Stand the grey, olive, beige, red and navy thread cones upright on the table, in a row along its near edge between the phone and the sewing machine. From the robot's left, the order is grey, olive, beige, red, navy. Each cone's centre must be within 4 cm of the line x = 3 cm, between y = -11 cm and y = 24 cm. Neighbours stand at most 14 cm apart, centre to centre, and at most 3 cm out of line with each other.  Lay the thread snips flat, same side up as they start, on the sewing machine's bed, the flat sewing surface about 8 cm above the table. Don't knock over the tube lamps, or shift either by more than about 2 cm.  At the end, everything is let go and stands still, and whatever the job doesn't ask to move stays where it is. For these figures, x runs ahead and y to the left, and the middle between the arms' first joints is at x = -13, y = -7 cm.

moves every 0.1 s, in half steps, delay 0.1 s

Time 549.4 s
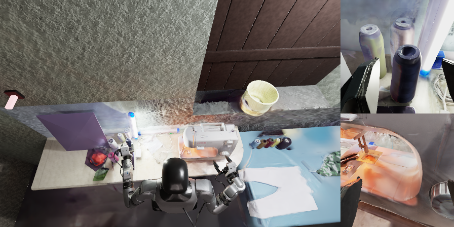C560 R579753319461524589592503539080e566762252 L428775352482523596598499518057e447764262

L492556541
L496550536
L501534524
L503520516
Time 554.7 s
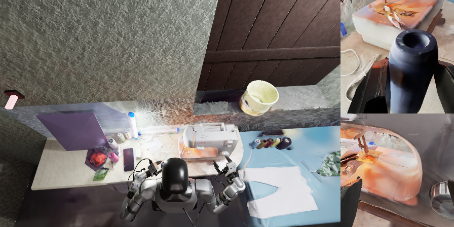C560 R579753319461524589592503539080e566762252 L496773312584524548549501413038e445753245

L554528465494524496490
L531538476494512498490
L513550485494504496490
L509550489494502496490
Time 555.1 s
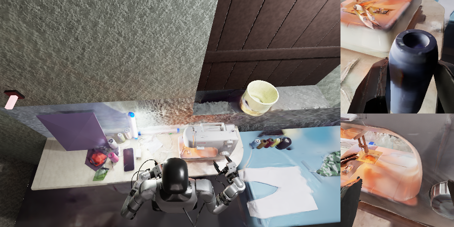C560 R579753319461524589592503539080e566762252 L503778309589524538538501408038e446756248

L507544490494502496490
L509526489
L509514489
L509506489496502496514
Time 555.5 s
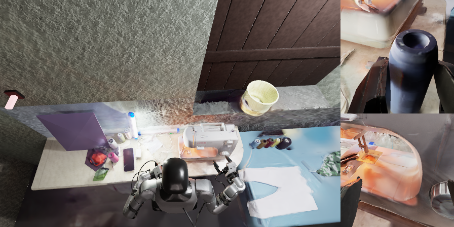C560 R579753319461524589592503539080e566762252 L503784308590524537538501408038e448758248

L510504491496500496512
L510504491496500496509
L508504492
L506504494
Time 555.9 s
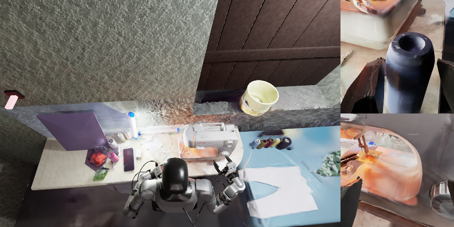C560 R579753319461524589592503539080e566762252 L504783308590523537538500407048e448758248

L504504496
L494486494
L483466491
L473434490
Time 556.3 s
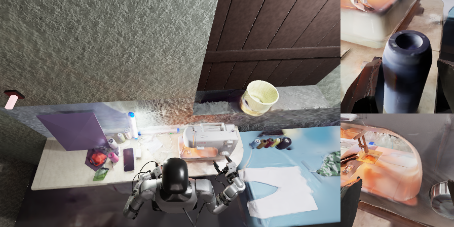C560 R579753319461524589592503539080e566762252 L503783307590524536538499407048e447757247

L467416490
L467412492504500498515
L470418496504500498515e467436490
L482446501504500498508e478458497
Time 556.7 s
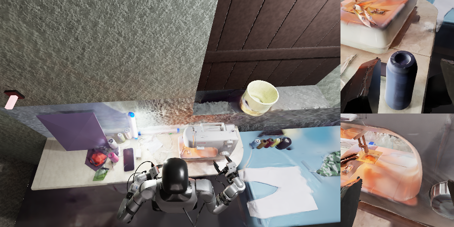C560 R579753319461524589592503539080e566762252 L497770304590525536537498407062e442748244

L492470504
L498486506
L498492502
L500494502
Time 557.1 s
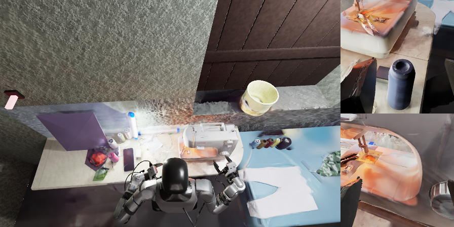C560 R579753319461524589592503539080e566762252 L496767304590524536537498407063e440744244

L500494502
L500496502
hold
hold
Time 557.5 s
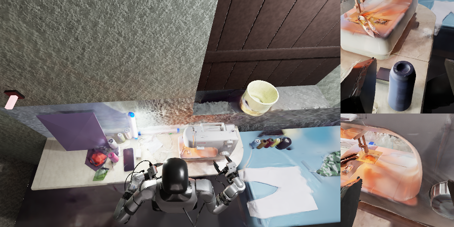C560 R579753319461524589592503539080e566762252 L496766304590523536537499407063e440744243

hold
L487502515500490502500e502500498
L447510553500466504500e506504496
L386520599500430506500e512510491
L313528627498394508500e519516487
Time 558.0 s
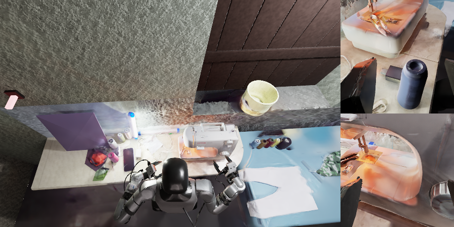C560 R579753319461524589592503539080e566762252 L488767312582524552554500416063e442745243

L245522621500370506500e523520485
L194514582502356504500e525520487
L286506536500404502500e516512491
L285502496500406500500e516510493
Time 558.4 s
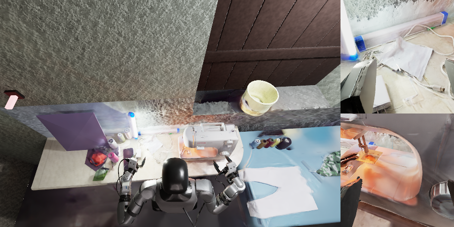C560 R579753319461524589592503539080e566762252 L446770329523525594597501476063e445748240

L271498463502400500500e518512493
L266498437504396498500e520514491
L336496439502426498500e514508495
L416496463500462500500e506502498
